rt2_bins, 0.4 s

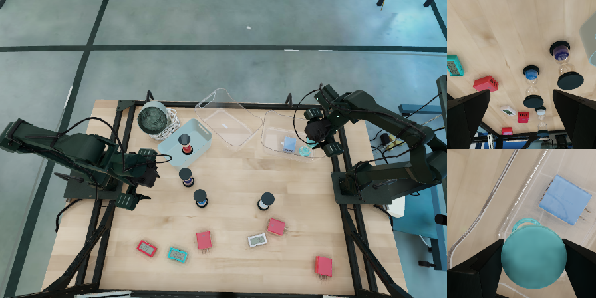R 147 -310 113, -9 24 -97, 94 34 0, 46. L -52 251 175, -10 -41 -90, 97 -25 0, 69. Camera -262 24 935, 41 0 -91, 2 -100 1

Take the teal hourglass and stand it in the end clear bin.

0 128 128 121 128 128 128 253 128 128 128 129 128 129 32
